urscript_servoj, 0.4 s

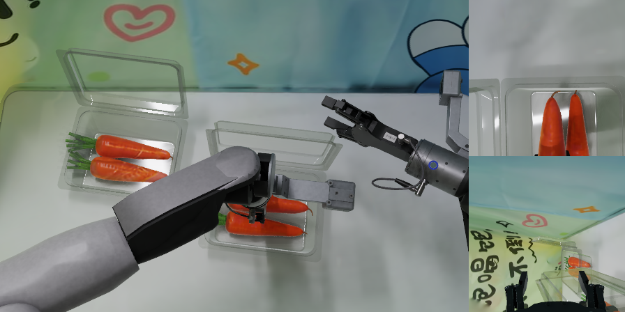R joints 9 24 1 -96 121 50 -25, 517 -117 227, 60 78 -17, -2 -20 -98, 70. L joints -66 22 85 -89 3 53 -63, 428 -4 67, 14 -15 -98, -97 18 -16, 32. Camera 174 66 988, 35 -3 -94, -8 -100 0
servoj([0.1520, 0.4227, 0.0096, -1.6787, 2.1101, 0.8707, -0.4309]) # right
rq_move(0) # right
servoj([-1.1484, 0.3871, 1.4920, -1.5608, 0.0478, 0.9250, -1.0916]) # left
rq_move(139) # left

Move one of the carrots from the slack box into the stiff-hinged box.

servoj([-1.2417, 0.4152, 1.5120, -1.6332, -0.0215, 0.9727, -1.1071]) # left
rq_move(199) # left
